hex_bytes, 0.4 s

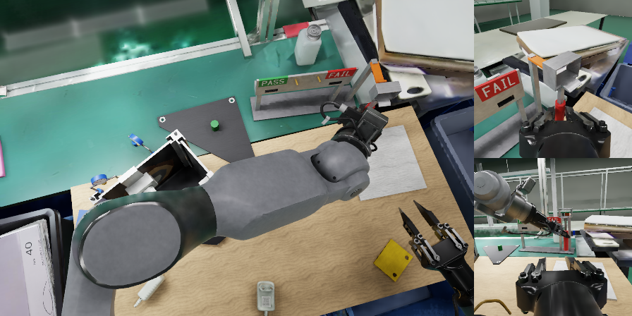R 362 644 82, -42 15 89, 91 3 42, 37. L 313 668 325, 49 57 66, 81 -1 -59, 18. Camera 768, 0 96 29, 100 0 0

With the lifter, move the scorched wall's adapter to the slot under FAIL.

7D183E84C7778C982195F7F38F76E266C75E72FFFF
